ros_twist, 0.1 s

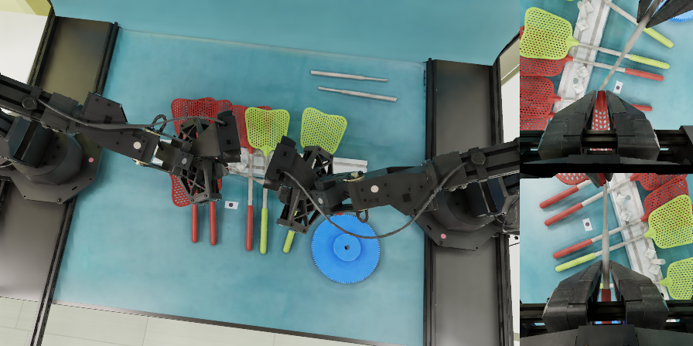R -47 -57 169, 19 53 -83, 97 -26 5, 8. L -20 56 169, 15 -50 -85, -96 -29 0, 9. Camera -239 -27 897, 29 2 -96, 11 -99 1

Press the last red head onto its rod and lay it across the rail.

right_twist: {linear: {x: 0.027, y: -0.005, z: -0.011}, angular: {x: 0.00, y: 0.00, z: 0.31}}
right_gripper: {position: 0.000}
left_twist: {linear: {x: 0.004, y: -0.002, z: 0.000}, angular: {x: -0.05, y: 0.00, z: -0.30}}
left_gripper: {position: 0.000}
